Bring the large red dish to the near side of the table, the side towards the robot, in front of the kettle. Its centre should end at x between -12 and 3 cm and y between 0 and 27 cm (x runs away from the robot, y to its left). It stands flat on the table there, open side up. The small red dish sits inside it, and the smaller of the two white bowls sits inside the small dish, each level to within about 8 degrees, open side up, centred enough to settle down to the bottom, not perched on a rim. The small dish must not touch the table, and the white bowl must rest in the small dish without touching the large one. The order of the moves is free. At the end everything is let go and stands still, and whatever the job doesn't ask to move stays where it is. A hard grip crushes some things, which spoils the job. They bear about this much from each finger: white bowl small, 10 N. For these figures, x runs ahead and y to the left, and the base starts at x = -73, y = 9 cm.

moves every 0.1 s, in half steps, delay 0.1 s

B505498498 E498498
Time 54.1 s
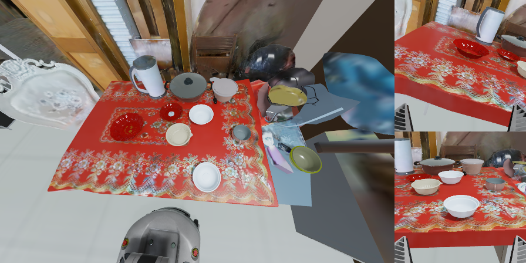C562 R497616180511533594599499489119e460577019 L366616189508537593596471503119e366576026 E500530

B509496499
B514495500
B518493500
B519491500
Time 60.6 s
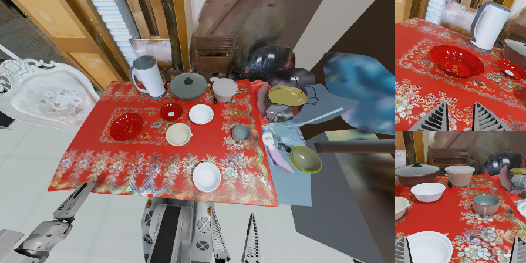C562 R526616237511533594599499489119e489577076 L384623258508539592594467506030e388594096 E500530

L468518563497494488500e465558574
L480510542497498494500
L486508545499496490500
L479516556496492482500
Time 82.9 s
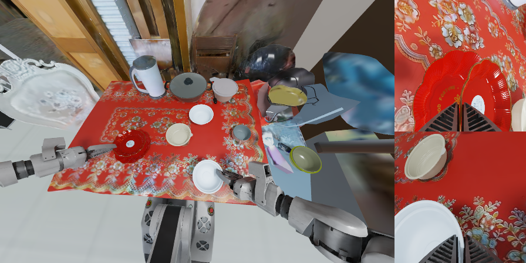C562 R520637271444570545582552521007e573579158 L388635302545571554567433532003e329564177 E500530

L500536498
L500526498
L500520498
L498520498
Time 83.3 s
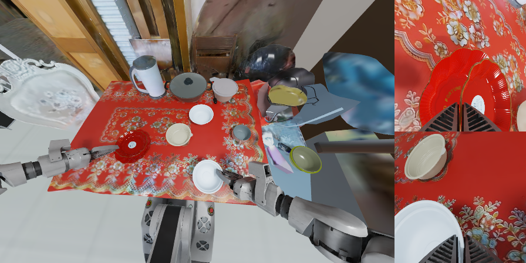C562 R520637271444570545582552521007e573579158 L388639302545571554567433532003e329566177 E500530

L500520498
L500518498
L500516500
L498516500
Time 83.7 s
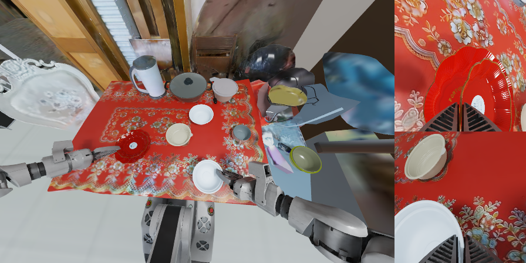C562 R520637271444570545582552521007e573579158 L388642302545571554567433533003e330567178 E500530

L498516500
L500512500
L500506498
hold
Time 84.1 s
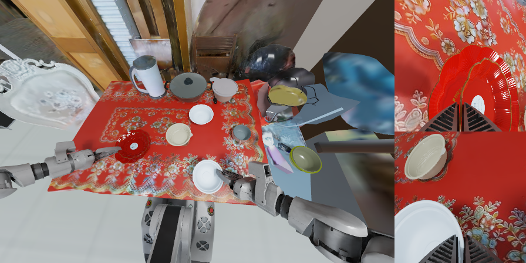C562 R520637271444570545582552521007e573579158 L388644302545571554567433533003e330568178 E500530

Le502510500
Le502510500
L500506500
L498504500
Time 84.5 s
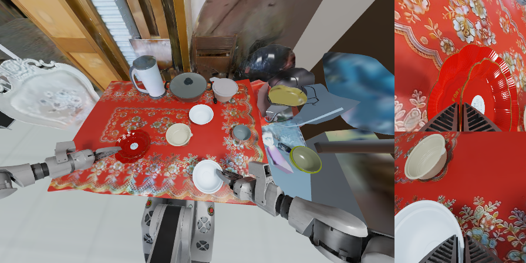C562 R520637271444570545582552521007e573579158 L388644302545571554567433532003e330569178 E500530

hold
hold
hold
hold
hold
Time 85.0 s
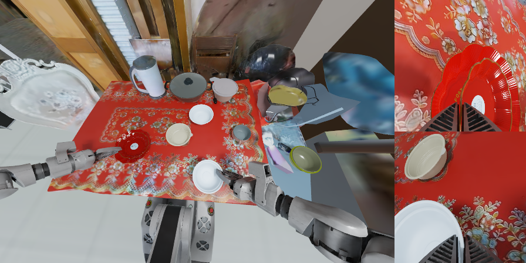C562 R520637271444570545582552521007e573579158 L388645302545571554567433533003e330569178 E500530

hold
L498500500500502502514
L498500500500502502506
hold
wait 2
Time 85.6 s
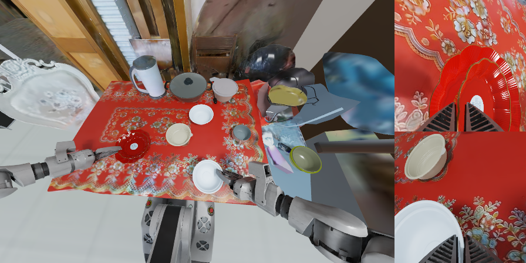C562 R520637271444570545582552521007e573579158 L388645302545572553568434532009e330569178 E500530

hold
hold
R477500508 L485488493
R455498518500498498500 L468476485
R438492526 L466468481
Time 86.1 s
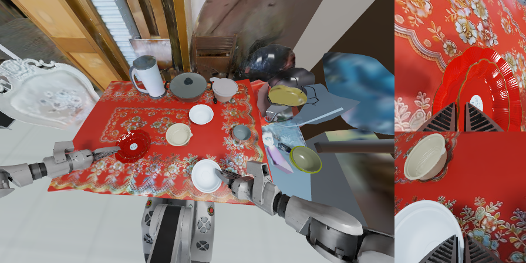C562 R518638272445570545583552521007e572580159 L386643302545572553568434532009e330567177 E500530

R433488530502496498500 L470472479
R430490529e486506545 L472470480
R428486529502494498500e486500545 L473468470502500502500
R437482540504496496500 L470466463504500504500e489502445
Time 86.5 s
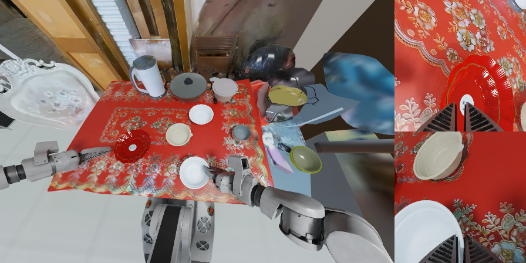C562 R504639276445571543583551522007e568584167 L379635299544571555568434531009e327562173 E500530

R431480541 L477478450502500504500e492516440
R454486524 L491494463
R454488522500496500500e487496533 L495504466500500502540
R442494525500496498500e480496544 L489488473502500504540
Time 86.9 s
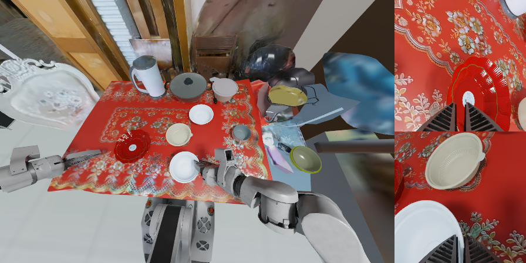C562 R492637281445572542583550524007e564586176 L374629293542570557570434529018e326563163 E500530

R435480540504498498500 L489492469502500504523
R456486526 L494496480502500502505
R452490524502498500500 L501506488
R442496527500498498500 L500502496
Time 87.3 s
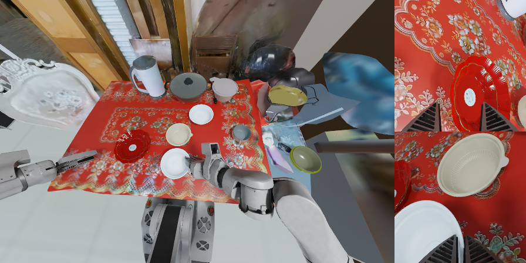C562 R482636286445573541584548526007e559586184 L372627288541570559571435528048e325564158 E500530

R426488531500496498500e462496552 Le498490500
R452488522e481490534 Le498488502
R456482528
R444492529502498498500
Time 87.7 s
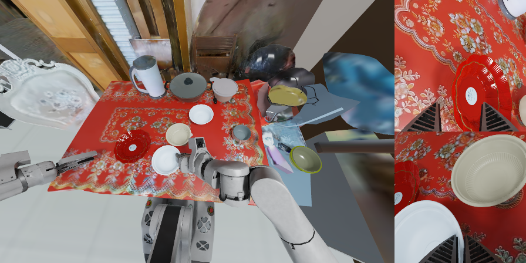C562 R471636291446574540584547527007e553586192 L372627288541570558571435528048e325563158 E500530

R428492529502496498500
R452490522
R454492522500498498500
R444496527500498496500
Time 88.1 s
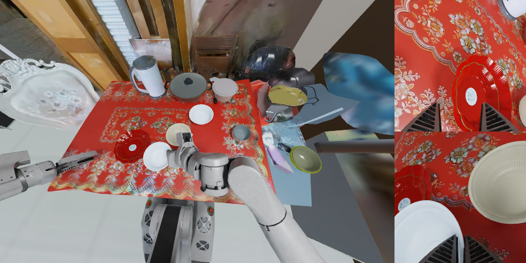C562 R460635295446575539584546529007e545586198 L372627288540570559571435528048e325563157 E500530

R428490531502496498500
R452490522
R452492520500498498500
R444498527500498496500
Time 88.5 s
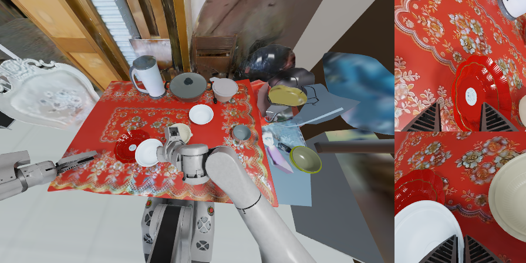C562 R450635299447576538584544530007e537585205 L372627288540570559571435528048e325563157 E500530

R430490530502496498500
R452490520
R450492521500498498500
R442496525500498496500
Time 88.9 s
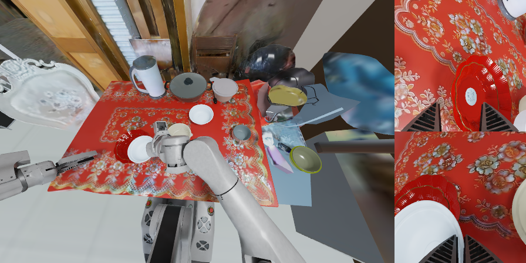C562 R439634304447577537585543532007e527582211 L372627288541570559571435528048e325563158 E500530

R428490529502496498500
R452490520
R453490518
R450496523500498498500
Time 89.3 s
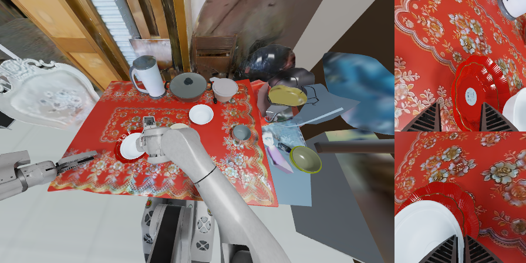C562 R429634309448577536585542533007e517577216 L372627288541570559571435528048e325563158 E500530

R447494519
R457490516502496498500
R469494513
R475494510
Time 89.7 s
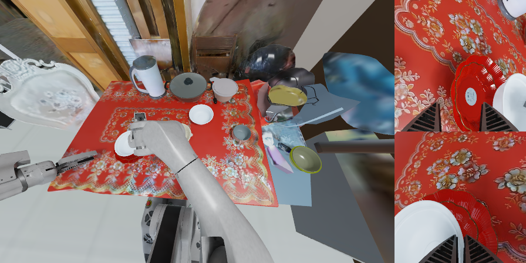C562 R420633312448578535585541534007e508572219 L372627288541570559571435528048e325563158 E500530

R479498508
R481498508
R485498507500500498500
R488498505
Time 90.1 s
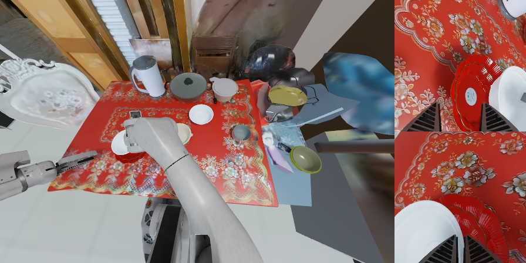C562 R416633314448578535585541535007e503569220 L372627288541570559571435528048e325563158 E500530

R488498505
R488500505
R488498505
R490498503500498498500
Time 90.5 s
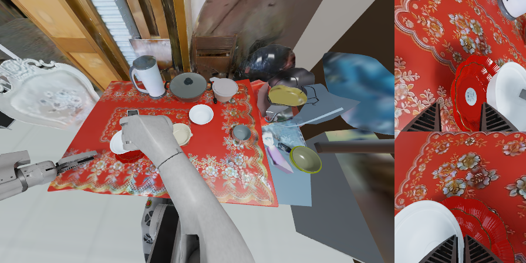C562 R414633314449578535585540534007e500567220 L372627288541570559571435528048e325563158 E500530

R496500502
hold
R502502496
R500502496
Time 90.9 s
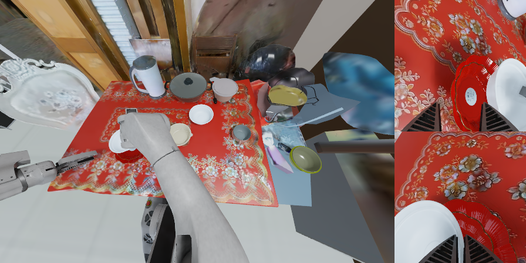C562 R413632315449579535585540535007e498565221 L372627288541570559571435528048e325563158 E500530

R500502496
hold
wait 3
R496524498
R490548499
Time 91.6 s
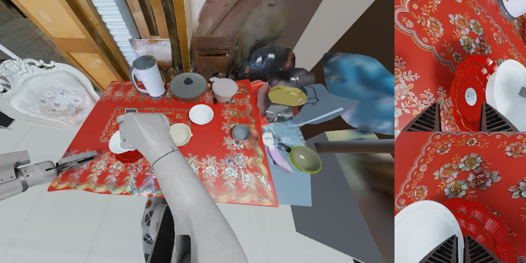C562 R413633315449579534585539535007e497565220 L372627288541570559571435528048e325563158 E500530

R490534501
R492528501
R494534503
R496536500
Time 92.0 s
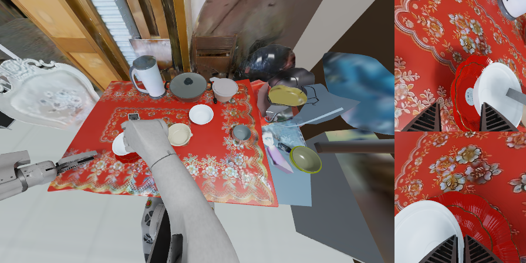C562 R412641315449579534585539536007e495567219 L372627288541570559571435528048e325563158 E500530

R494524501
R496520502
R498518502
R498516502
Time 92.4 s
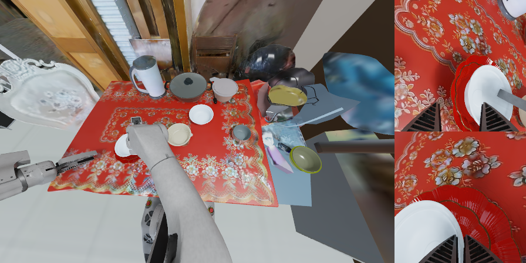C562 R411646314449579534585539536007e493568218 L372627288541570559571435528048e325563158 E500530

R498514502
R498512502
R498512502
R498512502
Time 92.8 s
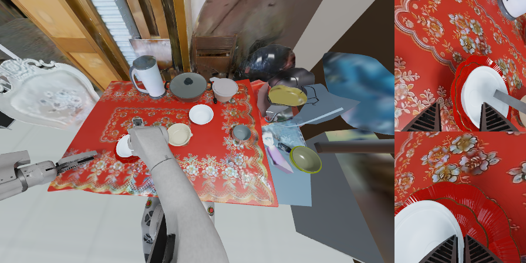C562 R411648314449579534585539536007e493569218 L372627288541570559571435528048e325563158 E500530

R498510502
R498506502
hold
hold
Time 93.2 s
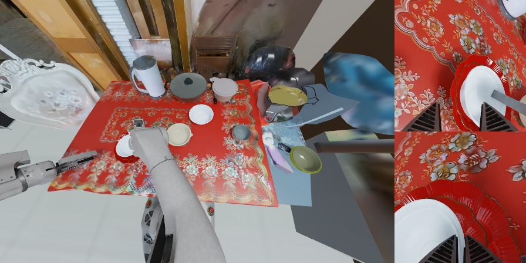C562 R411650314449579534585539535007e492569218 L372627288541570559571435528048e325563158 E500530

hold
R498502502500502502506
R500500502500500500506
hold
hold
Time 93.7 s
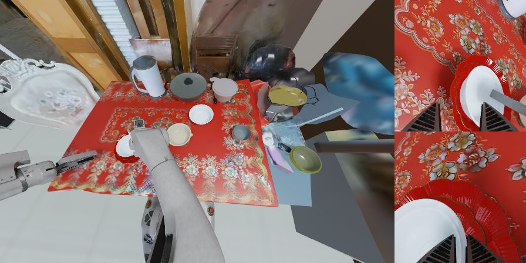C562 R411650315449579534585540535012e492569217 L372627288541570559571435528048e325563158 E500530

hold
hold
R508480503
R517462507
R521444512
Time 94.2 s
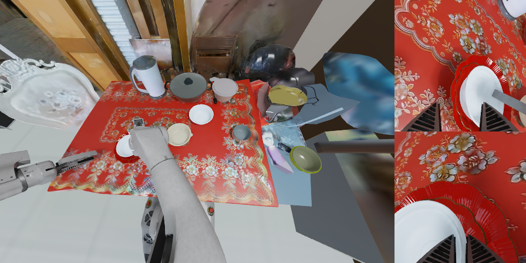C562 R412648315449579534585539535012e493568218 L372627288541570559571435528048e325563158 E500530

R525438512
R536432495504504500500
R548430476510508497500
R554466457512510495538
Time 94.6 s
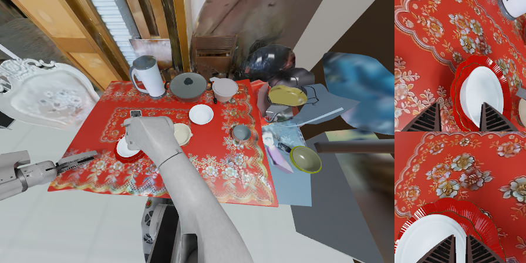C562 R417634316450578537586538535012e502569219 L372627288541570559571435528048e325563158 E500530

R546496454510508497538
R533502461506508499520
R528500471506508499500
R518498478504506500500
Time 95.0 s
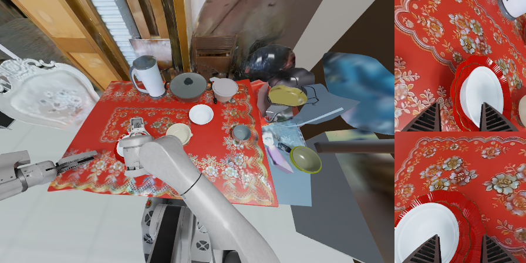C562 R426630308455577545589532532049e515581214 L372627288541570559571435528048e325563158 E500530

R514498483502504500500
R513496487504504500500
R511496489
R507498491e530496497
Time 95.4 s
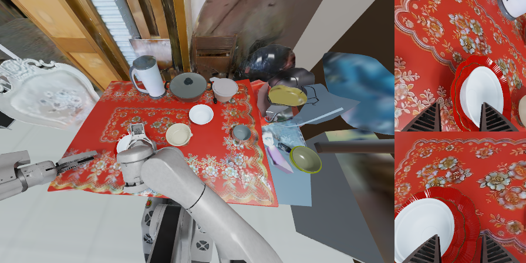C562 R429630304457576549590530531049e520585210 L372627288541570559571435528048e325563158 E500530

R507496493502504502500e534490499
R512490499504504500500
R512492495502504500500
R507498493
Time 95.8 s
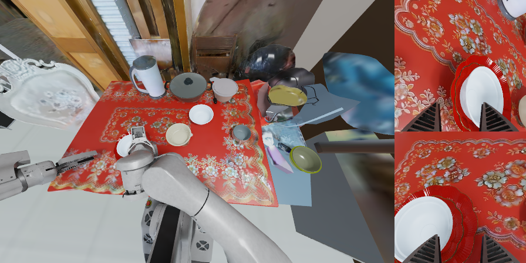C562 R431629302458576551591530530049e525585210 L372627288541570559571435528048e325563158 E500530

R502500496e518492500
Re516490503
R503494506
R500496502
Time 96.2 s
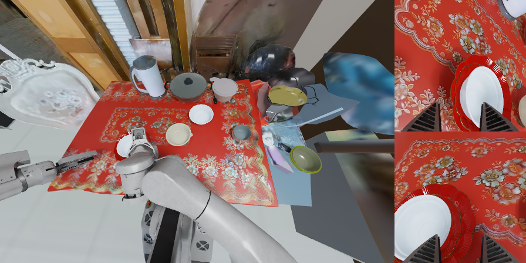C562 R431629302459576551591530530049e527584210 L372627288541570559571435528048e325563158 E500530

hold
hold
hold
hold
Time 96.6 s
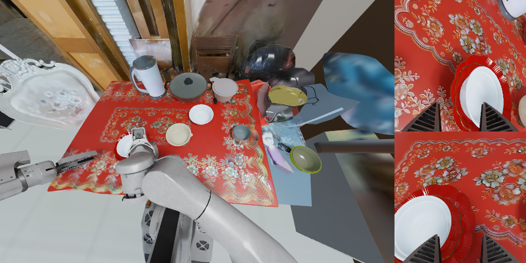C562 R431629302459575551591530530049e527584210 L372627288541570559571435528048e325563158 E500530

hold
hold
hold
hold
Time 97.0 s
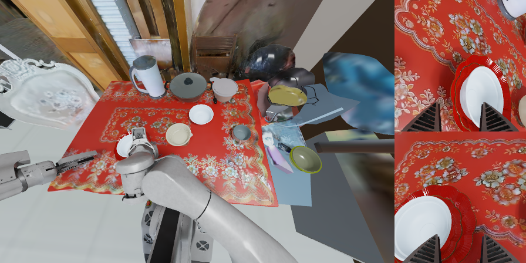C562 R431629302459575551591530529049e527584210 L372627288541570559571435528048e325563158 E500530

hold
hold
hold
hold
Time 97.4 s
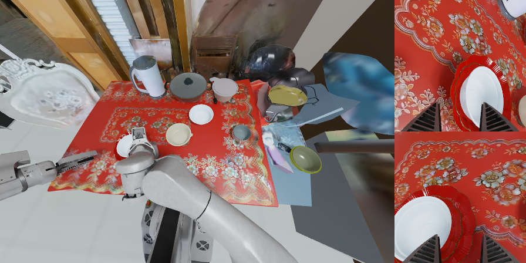C562 R431629302459575551591530529049e527584210 L372627288541570559571435528048e325563158 E500530

done
